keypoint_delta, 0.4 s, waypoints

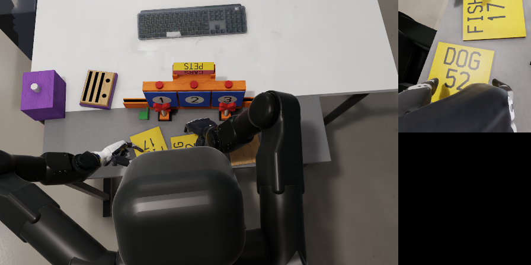R -48 1109 324, -43 85 -31, -37 15 92, 76, tips -22 72 170, -24 160 175, -27 102 120, -46 104 116, -64 103 111. L -207 1084 261, 84 50 -18, -15 54 83, 60, tips -7 79 167, -6 153 177, 7 100 122, 26 105 118, 44 108 116. Camera 1146, -2 95 31, 100 2 0

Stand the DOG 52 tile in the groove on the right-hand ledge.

R499499501498501506501498498t500499500i500501500 L503510481509484505515476524
